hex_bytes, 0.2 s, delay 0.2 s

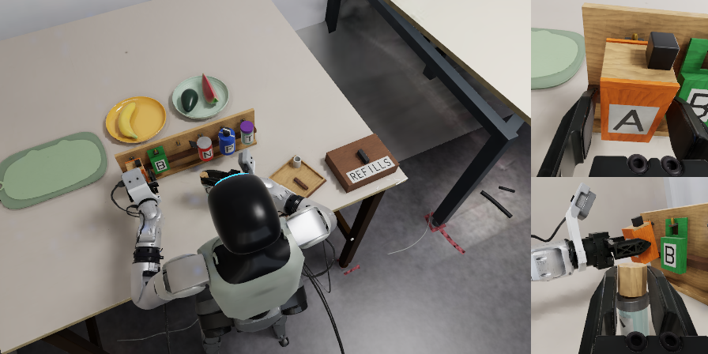R -160 976 622, -96 -25 9, 2 26 97, 22. L -355 1001 646, -40 18 90, 91 -1 40, 52. Camera 1104, 0 84 54, 100 -1 0

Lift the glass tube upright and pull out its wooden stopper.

800800800800800800FFF8087FC79080C8018155AF
